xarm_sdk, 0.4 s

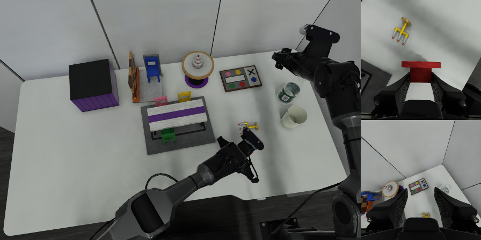R 476 -345 302, 71 -9 -70, -30 -94 -18, 62. L 264 -203 49, 17 -30 -94, -87 -49 0, 46. Camera 109 12 860, 36 -4 -93, -12 -99 0
right.set_servo_cartesian([476.3, -345.1, 301.7, -165.9, -43.5, -27.3])
right.set_gripper_position(532)
left.set_servo_cartesian([263.6, -202.7, 49.3, 179.9, -19.9, -60.3])
left.set_gripper_position(390)

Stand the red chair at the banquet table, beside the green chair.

right.set_servo_cartesian([476.4, -345.2, 301.5, -165.9, -43.5, -27.3])
right.set_gripper_position(536)
left.set_servo_cartesian([262.9, -202.4, 81.1, 179.9, -19.9, -60.3])
left.set_gripper_position(335)
